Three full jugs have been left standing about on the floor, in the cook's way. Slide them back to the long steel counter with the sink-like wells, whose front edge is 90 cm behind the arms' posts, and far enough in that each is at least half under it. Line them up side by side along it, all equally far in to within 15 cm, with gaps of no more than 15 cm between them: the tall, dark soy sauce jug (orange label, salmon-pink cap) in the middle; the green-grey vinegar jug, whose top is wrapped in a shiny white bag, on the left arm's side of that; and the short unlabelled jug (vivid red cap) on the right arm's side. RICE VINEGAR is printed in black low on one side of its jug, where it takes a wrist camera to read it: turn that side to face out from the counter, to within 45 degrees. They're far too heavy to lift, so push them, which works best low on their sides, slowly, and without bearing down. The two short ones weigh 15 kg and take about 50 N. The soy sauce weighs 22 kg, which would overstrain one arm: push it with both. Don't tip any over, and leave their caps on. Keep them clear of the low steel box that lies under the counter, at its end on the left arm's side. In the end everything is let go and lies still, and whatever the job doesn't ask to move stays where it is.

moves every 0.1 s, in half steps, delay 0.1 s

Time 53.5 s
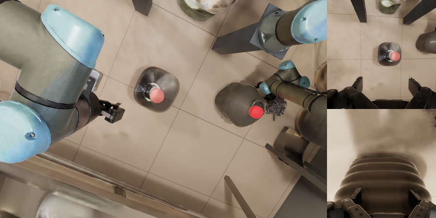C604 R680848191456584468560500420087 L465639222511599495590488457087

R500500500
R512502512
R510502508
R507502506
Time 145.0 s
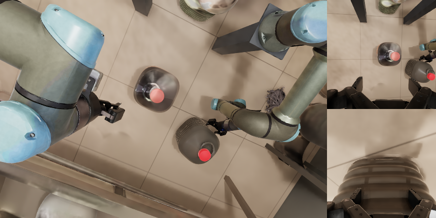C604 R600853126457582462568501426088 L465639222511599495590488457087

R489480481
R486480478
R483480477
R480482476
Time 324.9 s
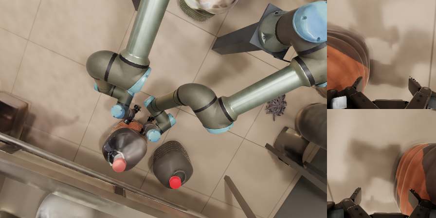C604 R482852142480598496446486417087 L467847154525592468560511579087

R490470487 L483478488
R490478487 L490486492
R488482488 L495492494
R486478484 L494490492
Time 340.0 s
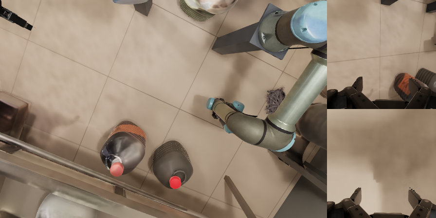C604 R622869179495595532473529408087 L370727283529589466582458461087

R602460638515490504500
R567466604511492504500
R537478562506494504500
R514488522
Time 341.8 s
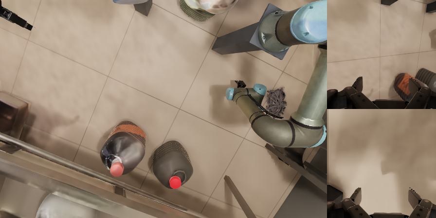C604 R645863205487591539482537409087 L370727283529589466582458461087

R597512603503476503500
R597514623503472503500
R588514642503470503500
R575514657502468505500
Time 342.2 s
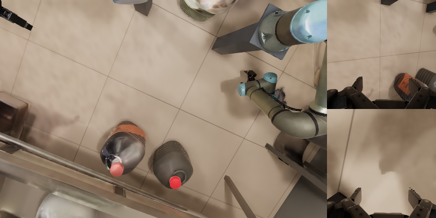C604 R665866227478590537499538407087 L370727283529589466582458461087

R559512669503466507500
R539512678503464507500
R516510681503464507500
R491508680501464508500
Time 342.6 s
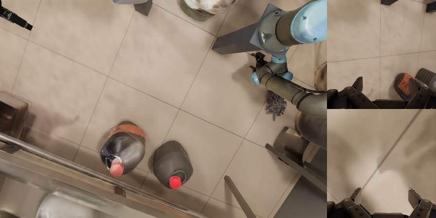C604 R674868258466588532518540410087 L370727283529589466582458461087

R468506672500464509500
R448506662500464509500
R430504646499466507500
R418502629499468507500
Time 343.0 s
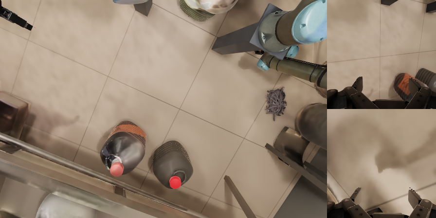C604 R667869288455587523536541416087 L370727283529589466582458461087

R411500608497470508500
R409502589497472508500
R411500571497476508500
R417500555498478505500
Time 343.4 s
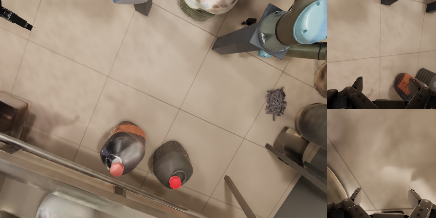C604 R651869305448585512549541423087 L370727283529589466582458461087

R430498540498482505500
R446500527499488503500
R465500516499494503500
R481500506
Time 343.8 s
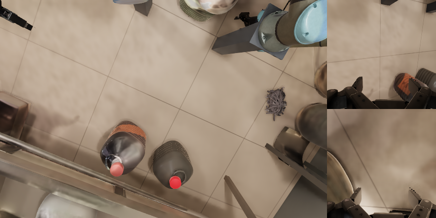C604 R643869311446584507554541427087 L370727283529589466582458461087

R490498502
R494500501
R494500501
R496500500
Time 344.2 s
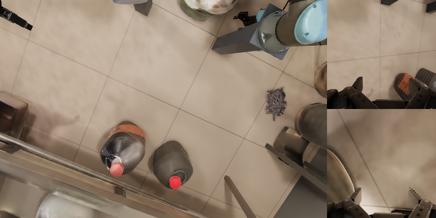C604 R641869311446584506555541427087 L370727283529589466582458461087

R496500500
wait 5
R504498509502498499500
R514490531507496497500
R527476565513492494500
R535462603521488493500
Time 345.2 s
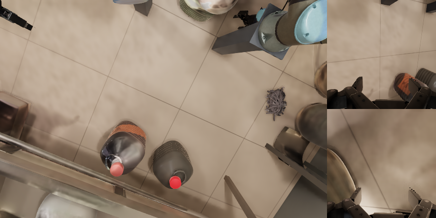C604 R642868314446584508556543429087 L370727283529589466582458461087

R532446639528484494500
R516426671536480497500
R490406696539478500500
R456388709541476503500
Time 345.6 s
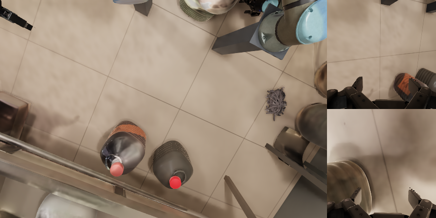C604 R646857341447583518564553445087 L370727283529589466582458461087

R421374709542474510500
R391364696540474515500
R369360676537474518500
R360366647532476518500
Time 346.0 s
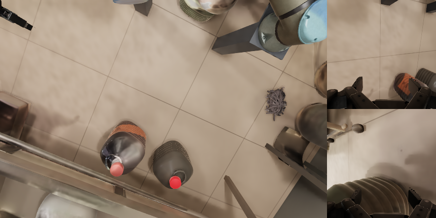C604 R630834378438573529567568471087 L370727283529589466582458461087

R367380613525478517500
R390404578517482514500
R428438546511488510500
R469472518506494504500
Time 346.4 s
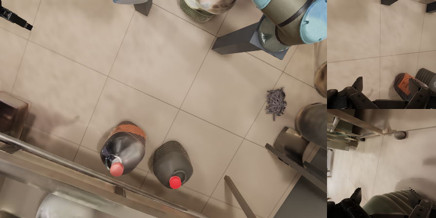C604 R606813398426560531561579492087 L370727283529589466582458461087

R494492505
hold
R502498504
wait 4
R500510500496500500500
R495538498484498498500
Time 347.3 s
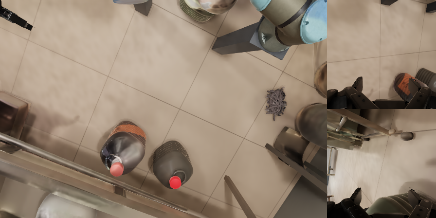C604 R605812398426560531561579493087 L370727283529590466582458461087

R490576492468494497500
R481610482452492495500
R480628476441490491500
R480634470433488487500
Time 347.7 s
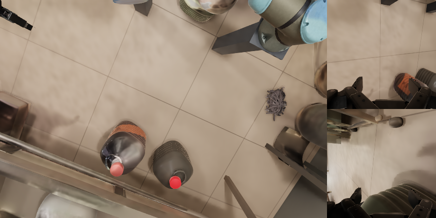C604 R603826397427567514564574479087 L370727283529590466582458461087

R483628466429486479500
R485614463431486474500
R488596464438486469500
R492576464445486470500
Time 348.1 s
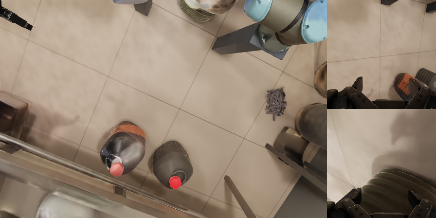C604 R601848392437575477575550457087 L370727283529590466582458461087

R498554470455486472500
R500536476465488476500
R499520483477492484500
R497510488490498493500
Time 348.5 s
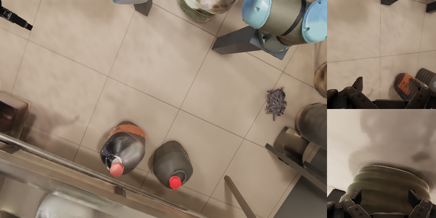C604 R601857388455574451586522454087 L370727283529590466582458461087

R497504493
R498504495
hold
hold
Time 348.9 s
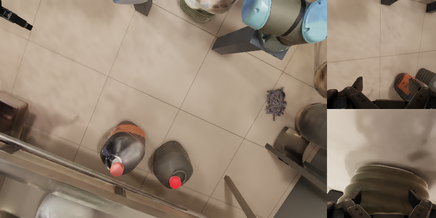C604 R600858387455574450586521453087 L370727283529590466582458461087

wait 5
R497498493
R493498485
R490498483
R491496489
R489496485
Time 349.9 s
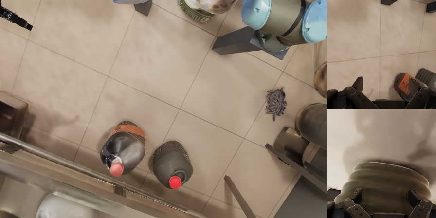C604 R599858383455574450586521453087 L370727283529590466582458461087

R489498481
R492498486
R494498492
R493496490
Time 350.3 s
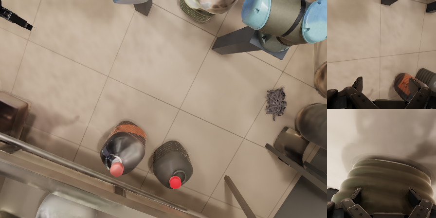C604 R598858381455574451586521453088 L370727283529590466582458461087

R492498486
R491496484
R490498483
R489498481
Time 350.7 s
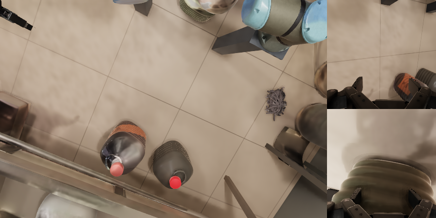C604 R598858381455575452586521453088 L370727283529590466582458461087

R488498479
R487496475
R483496468494498501500
R483492472
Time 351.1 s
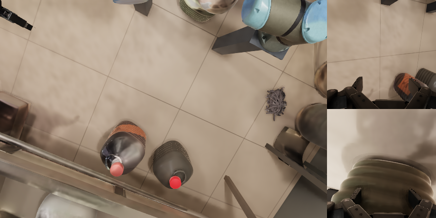C604 R598858381455575452586521453088 L370727283529590466582458461087

R481494463493498499500
R482488469495498498500
R487498471
R484490470
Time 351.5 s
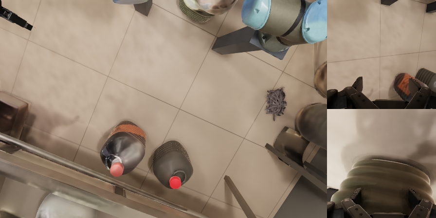C604 R597857379455575451586520453088 L370727283529590466582458461087

R486496469495500498500
R485488472
R486494469493500499500
R488490473
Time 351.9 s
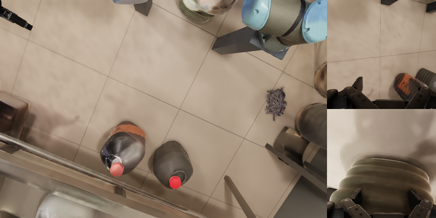C604 R597857379456575451586519452088 L370727283529590466582458461087

R484492465493500499500
R487488471
R484492464495500498500
R486486469
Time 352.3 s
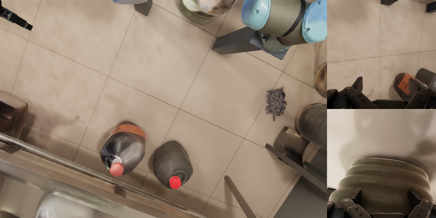C604 R597856378456576451586519452088 L370727283529590466582458461087

R500500500500500500500
R500500500
R495508494
R496504502
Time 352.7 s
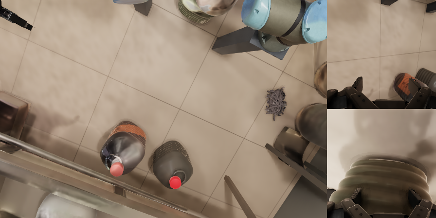C604 R597857377456576451585518452088 L370727283529590466582458461087

R501504506
R496504511497494499500
R491512519496486500500
R490512518496486500500
